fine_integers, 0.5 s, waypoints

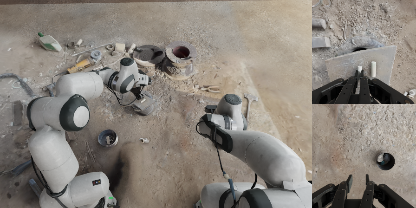R 333 -300 173, -3 3 -100, 0 -100 -3, 34. L 602 137 134, 5 -6 -100, -73 -68 1, 8. Camera -95 -26 1170, 53 4 -85, 4 -100 -2
33345,-30007,17281,-31160,5,453,3448,60196,13693,13446,28487,-12320,1090,807

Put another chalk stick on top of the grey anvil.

33341,-30001,17267,-31136,81,474,3552,60345,13699,13315,28594,-12247,1100,2215
